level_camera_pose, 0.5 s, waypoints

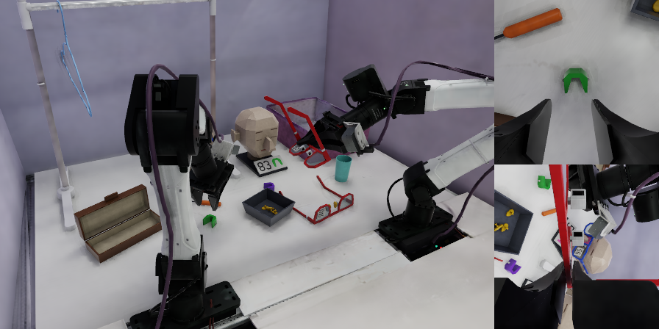R 140 383 779, -85 46 -25, -48 -87 4, 4. L -94 538 765, 19 91 37, 89 -1 -46, 43. Camera 610, 0 49 87, 100 -1 0
R535596445415546475452413504004 L476635441519591537589499454043

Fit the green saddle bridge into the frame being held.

R535596445415546475452413504000 L477642441519592535589499455044
